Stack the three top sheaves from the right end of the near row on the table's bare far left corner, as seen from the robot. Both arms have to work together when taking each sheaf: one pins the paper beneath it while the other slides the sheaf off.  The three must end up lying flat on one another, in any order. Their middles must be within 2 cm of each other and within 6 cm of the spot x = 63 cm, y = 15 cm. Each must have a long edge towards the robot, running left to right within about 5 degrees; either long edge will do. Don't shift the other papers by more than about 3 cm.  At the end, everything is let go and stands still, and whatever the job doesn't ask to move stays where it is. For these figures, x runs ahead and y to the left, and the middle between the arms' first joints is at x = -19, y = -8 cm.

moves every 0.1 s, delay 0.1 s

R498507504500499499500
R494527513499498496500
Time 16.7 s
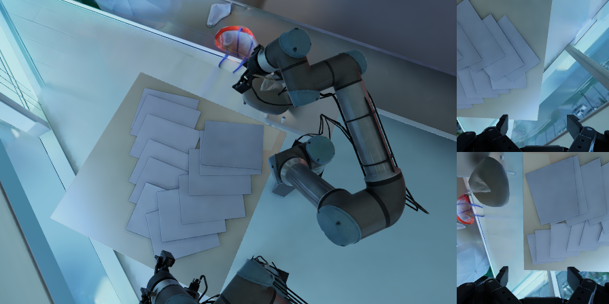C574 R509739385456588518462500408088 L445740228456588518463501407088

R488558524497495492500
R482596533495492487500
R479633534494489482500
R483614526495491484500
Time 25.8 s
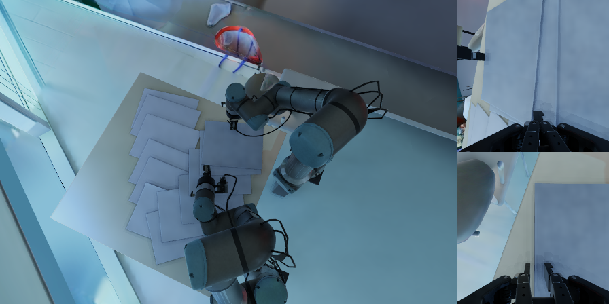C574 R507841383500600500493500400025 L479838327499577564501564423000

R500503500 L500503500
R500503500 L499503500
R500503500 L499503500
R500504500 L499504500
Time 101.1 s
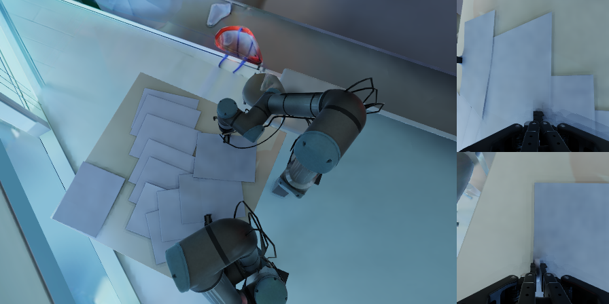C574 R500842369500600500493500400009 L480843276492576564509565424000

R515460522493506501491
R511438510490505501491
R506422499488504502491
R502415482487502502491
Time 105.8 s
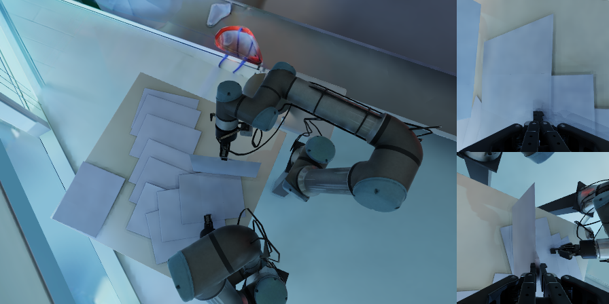C574 R497781324495591459488458410009 L480841275492577564509564424000

L480456450
L484465459
L489475471
L494485483
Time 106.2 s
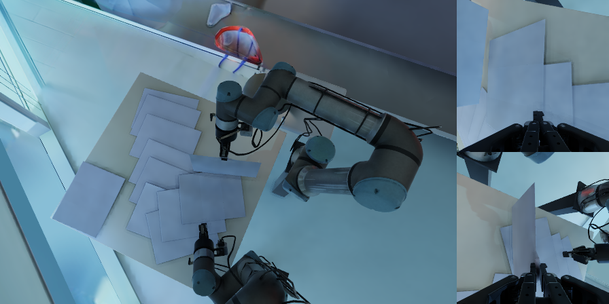C574 R497781324495591459488458410009 L475831264492577563509564424000

L497492492
L499496497
L499498499
hold
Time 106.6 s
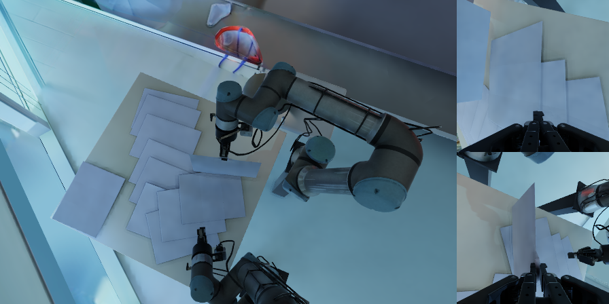C574 R497781324495591459488458410009 L475829262492577564509564424000

hold
hold
hold
R499500501
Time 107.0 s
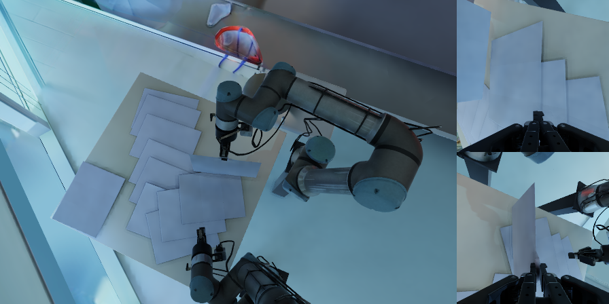C574 R497781324495591458488458410009 L475829262492577564509564424000

R495499503500502500491
R489497506502503499491
R481494511504506499491
R472491516506508498491
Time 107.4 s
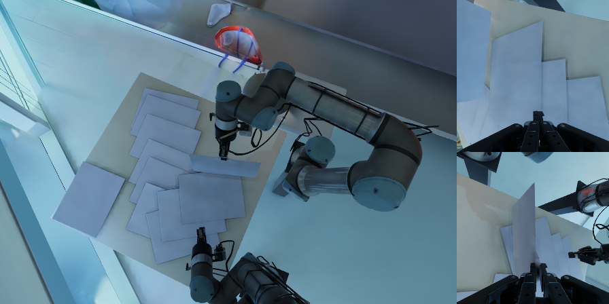C574 R496781325495591459487458410009 L475829262492577564509564424000

R463489520508510497491
R453487524509513497491
R443486527510515497491
R434485529512518498491
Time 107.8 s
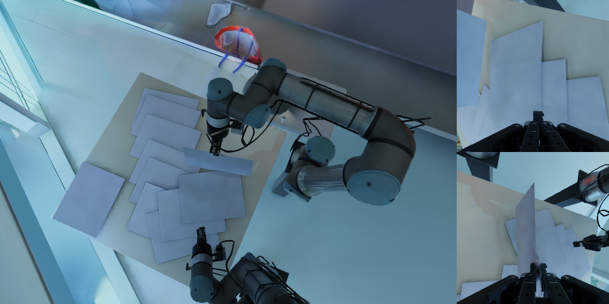C574 R488779329494593464479464409009 L475829262492577564509564424000

R424485530513520498491
R415485529513522500491
R406486528514525501491
R398487525514527503491
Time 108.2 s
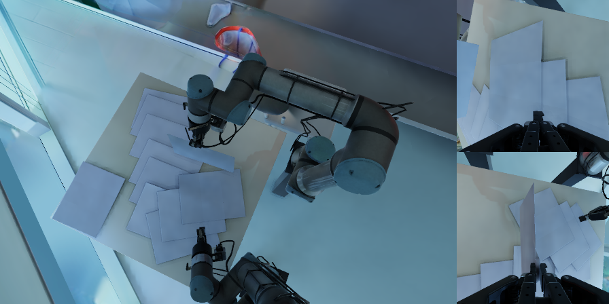C574 R471775336491596475464474411009 L475829262492577564509564424000

R390488521513529505491
R384490516513531507491
R378492510512532509491
R375494504510534512491
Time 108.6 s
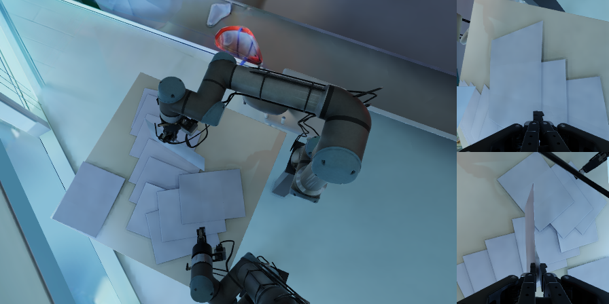C574 R445772341484598489444482419009 L475829262492577564509564424000

R372496496509535514491
R372499489507535516491
R372502481505536518491
R375504473502536520491
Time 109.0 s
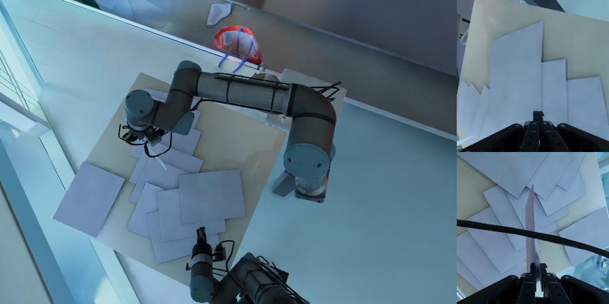C574 R415772341473596504425481437009 L475829262492577564509564424000

R379507465500535522491
R385509458498534524491
R392511452496533525491
R400513448494532526491
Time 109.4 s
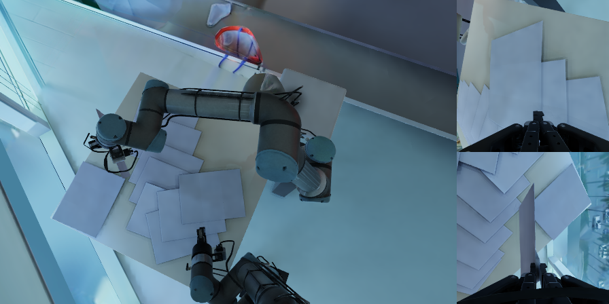C574 R386773334459590515414467461009 L475829262492577564509564424000

R408515444492531526491
R417516442491529525491
R426517441489527525491
R436517441489525524491
